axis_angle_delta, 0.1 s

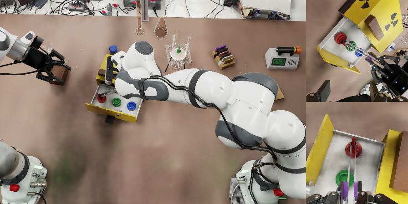R 368 124 157, 2 35 -93, 100 2 2, 22. L 371 341 272, -14 -75 -64, 54 -60 59, 65. Camera -198 -30 1184, 44 -1 -90, 2 -100 2

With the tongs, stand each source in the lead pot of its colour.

right position: 0.0 0.1 0.1; rotation: -0.02 0.08 1.00 0.7; gripper: 3.7
left position: 0.0 0.0 0.0; gripper: 6.4
